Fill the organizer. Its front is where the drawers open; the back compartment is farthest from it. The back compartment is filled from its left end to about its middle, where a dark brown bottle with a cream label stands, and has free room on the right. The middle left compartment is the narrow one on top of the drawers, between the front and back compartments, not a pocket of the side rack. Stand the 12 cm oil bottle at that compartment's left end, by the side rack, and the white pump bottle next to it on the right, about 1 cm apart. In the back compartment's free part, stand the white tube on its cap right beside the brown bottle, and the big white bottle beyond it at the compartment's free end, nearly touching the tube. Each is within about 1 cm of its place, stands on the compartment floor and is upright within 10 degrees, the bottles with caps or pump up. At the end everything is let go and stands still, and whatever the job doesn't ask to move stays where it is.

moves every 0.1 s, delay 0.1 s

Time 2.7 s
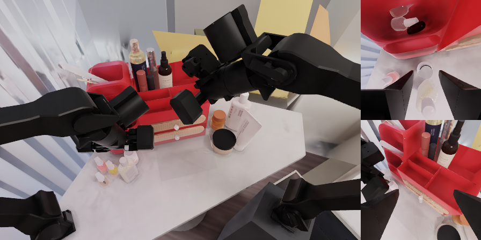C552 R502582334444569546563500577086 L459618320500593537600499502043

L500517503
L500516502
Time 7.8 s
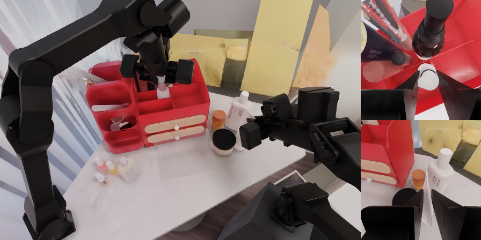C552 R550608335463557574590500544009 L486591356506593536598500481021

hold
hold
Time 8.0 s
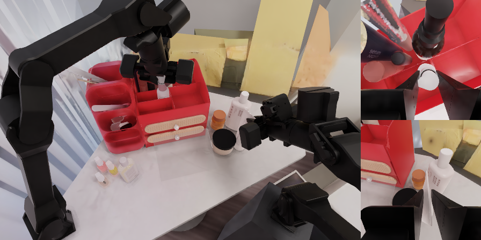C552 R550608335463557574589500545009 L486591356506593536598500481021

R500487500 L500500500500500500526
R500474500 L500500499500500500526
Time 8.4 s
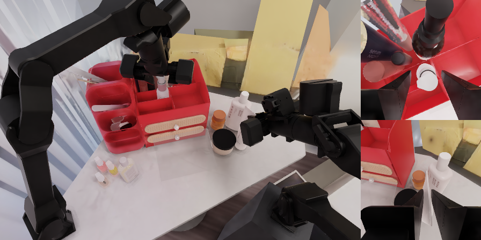C552 R550603335464559572590501545009 L486590356507593536598500481047

R494439504 L493489466500497499505
R489439506 L488512448500493499505
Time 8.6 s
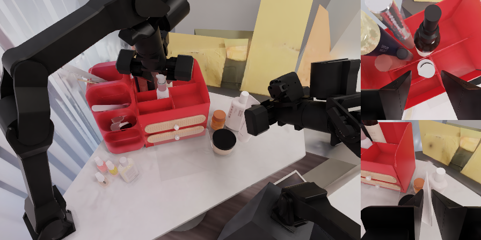C552 R550591336464559572589500545009 L484585352507593536598500481047

R480442510 L482527442500492500506
R473444514501502501500 L478528443500492500500
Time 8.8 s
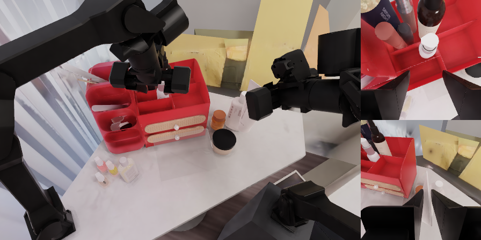C552 R547579338464559572589500545009 L482589341505593536599500486052

R465451518 L472526444500488500506
R461455521 L469525444499485499500
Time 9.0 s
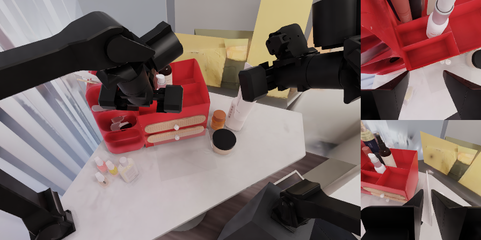C552 R542572340464559572589499545009 L478593332503593537599501490054

R458461523500501501500 L468521448499484499505
R456464525501502502500 L468519451500486499500
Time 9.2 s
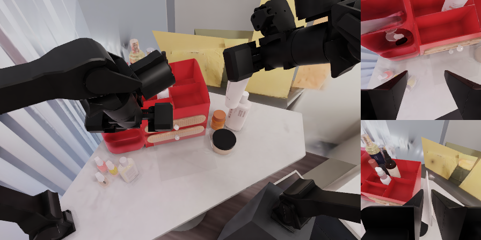C552 R532561346465559573590499544009 L470598318499593537600500503058

R454471528501502502500 L475514464500489500500
R453478532501502502500 L482510475500492500500
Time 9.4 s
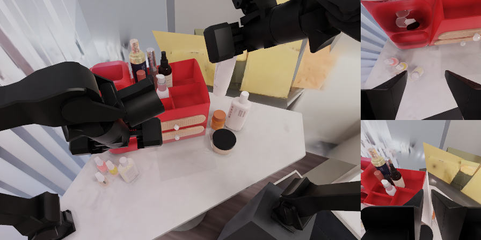C552 R523555352466559574591499542009 L464601309496593537599500512060

R453490536 L491505488500496500500
R454500539500502502500 L497501496
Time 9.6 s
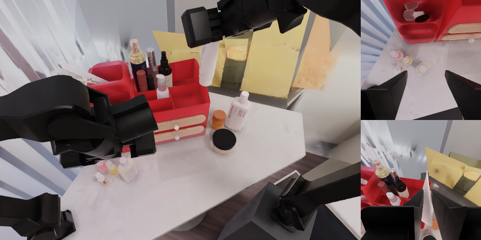C552 R514552359467558574591499542009 L461603305494593537599500517060

R461512538
R467518535501501501500
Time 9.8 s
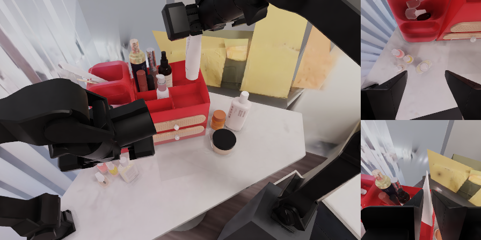C552 R505554367467559574591500541009 L460603305494593537598500518060

R477516526
R484511518
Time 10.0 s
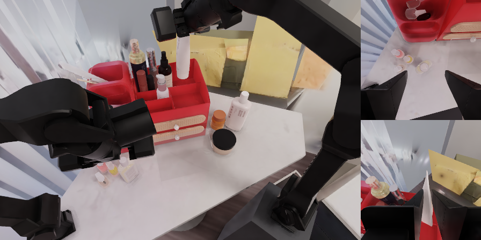C552 R500558373468559574592500540009 L460603305494593537598500518060

R494504508
R498499502
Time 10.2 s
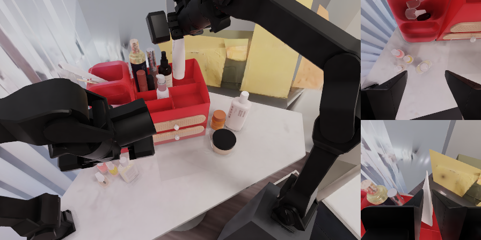C552 R497561376468558574592500540009 L460603305494593537598499518060

R500497500
R500497500
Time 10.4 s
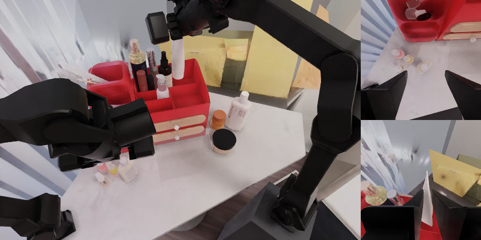C552 R497562377468558575592500540009 L460603305494593537598499518060

R500498500
R500497499
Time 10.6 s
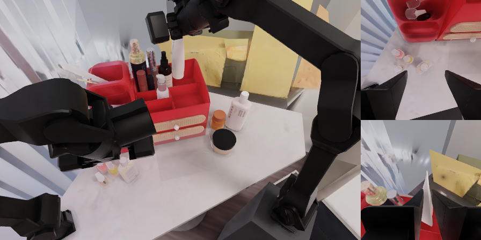C552 R497562377468558575592500540009 L460603305494593537598499518060

R500497499
hold
hold
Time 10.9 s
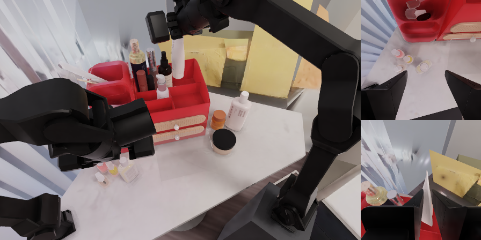C552 R497561377468558575592500540009 L460603305494593537598499518060

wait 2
L500510502500500500491
L500520503500500500491
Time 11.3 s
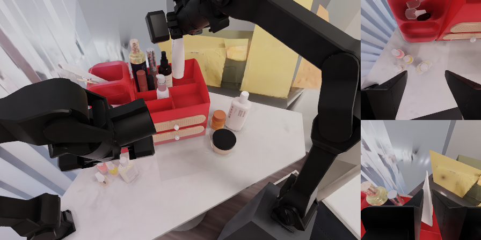C552 R497561377467558575592500540009 L460603305494593537598499518056

R500509500500501501500 L499525504500500501490
R498519499501501501500 L499524504500500501493
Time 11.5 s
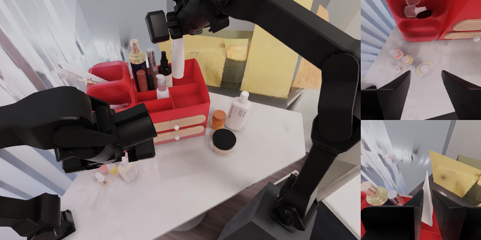C552 R497561377467558575592500540009 L460608306494593537598500518046

R496523499 L500521504
R495522500 L500520503
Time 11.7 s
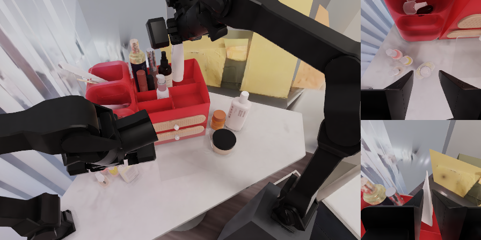C552 R496566377468557576592500539009 L460612306493593537598500518041

R497516500 L499517502
R498513500 L499516502
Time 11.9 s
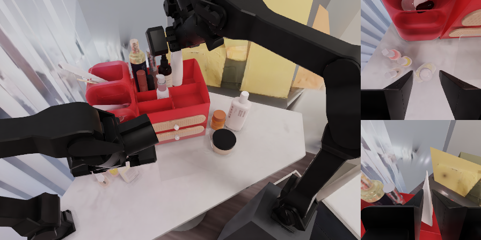C552 R495570377468557576592500539009 L460616307493593537598500518041

R499511500 L500509502500500500468
R499510500 L500504500499500500469
